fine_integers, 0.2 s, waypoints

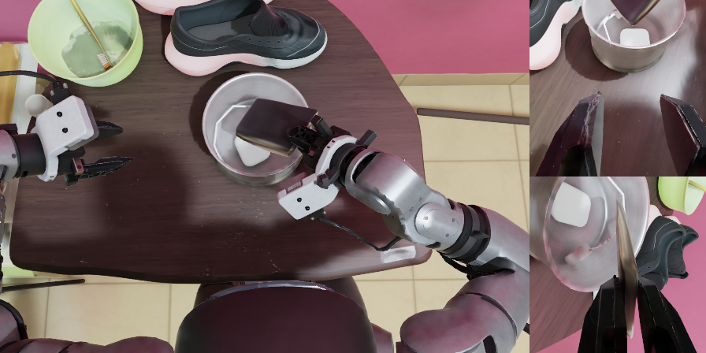R 276 -45 178, 56 47 -68, 45 52 73, 10. L 278 192 194, 23 -70 -67, -95 -32 2, 39. Camera 111 12 743, 19 -2 -98, -9 -100 0
27552,-4508,17759,9669,23942,9917,1037,27838,19216,19362,20380,-14519,8866,3917

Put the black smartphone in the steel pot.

28790,-3240,13668,9574,24201,9564,0,27840,19210,19369,20376,-14522,8870,3872
